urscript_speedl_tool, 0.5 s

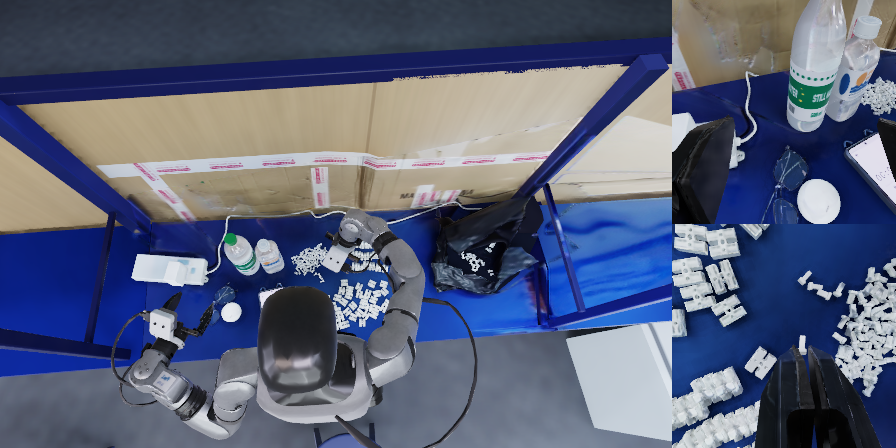R -7 970 311, -28 92 -28, -88 -13 46, 4. L -334 844 174, 30 29 91, 95 -4 -30, 80. Camera 1026, 0 91 40, 100 0 0

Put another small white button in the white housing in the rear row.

speedl(in_tool([-0.025, -0.007, 0.005, 0.48, -0.76, -0.85]), a=5) # right
rq_move(255) # right
speedl(in_tool([0.000, 0.000, 0.000, 0.00, 0.00, 0.00]), a=5) # left
rq_move(0) # left
